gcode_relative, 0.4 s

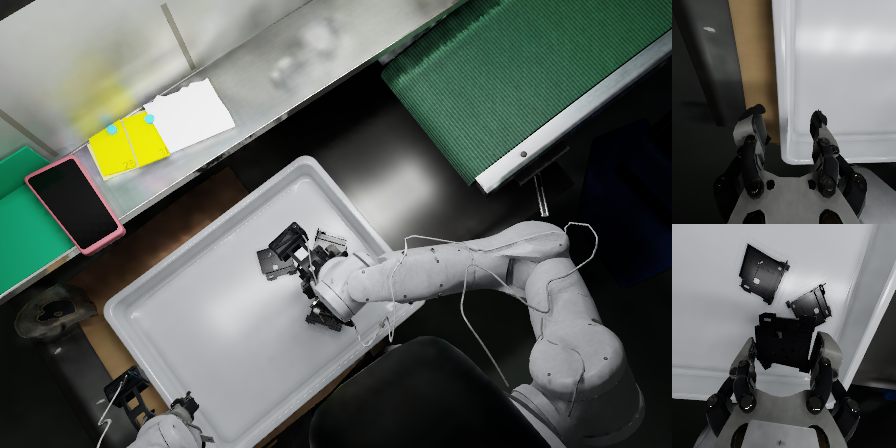R 373 -80 104, 34 6 -94, 16 -99 0, 78. L 315 296 115, 26 1 -97, 6 -100 0, 58. Camera 204 3 1305, 19 -13 -97, -58 -81 0

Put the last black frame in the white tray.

T1 G91 G1 X-2.3 Y99.9 Z-44.1 A0.1 B0.0 C0.1 S37.9
T2 G91 G1 X0.0 Y0.0 Z0.0 A0.0 B0.0 C0.0 S59.5
